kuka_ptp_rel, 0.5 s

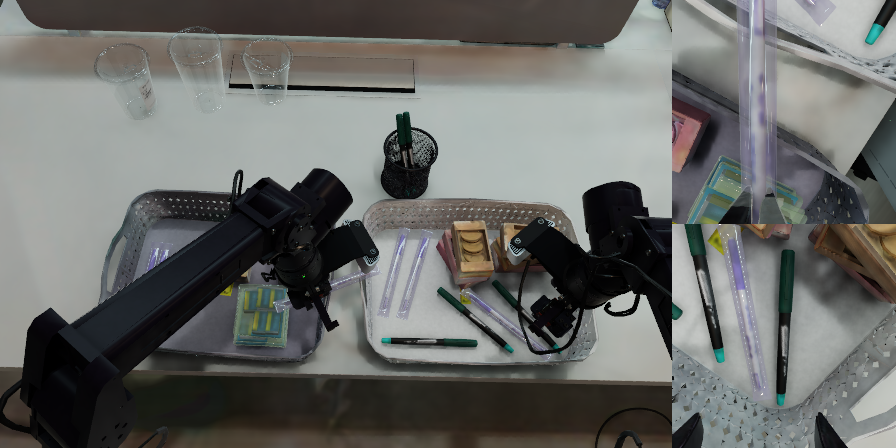R joints -2 92 76 -65 -5 -42, 321 -294 121, 13 10 -99, 66 -76 1, 53. L joints -37 116 102 -67 4 26, 334 39 106, 6 -14 -99, -89 -45 1, 8. Camera 16 5 870, 49 0 -87, 3 -100 1

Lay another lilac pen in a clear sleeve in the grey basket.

R: PTP_REL {A1 2.68, A2 3.35, A3 1.21, A4 0.57, A5 -0.05, A6 -2.00}
R: GRIP(25.2)
L: PTP_REL {A1 9.48, A2 -12.24, A3 -16.93, A4 6.99, A5 -8.68, A6 -25.93}
L: GRIP(1.7)
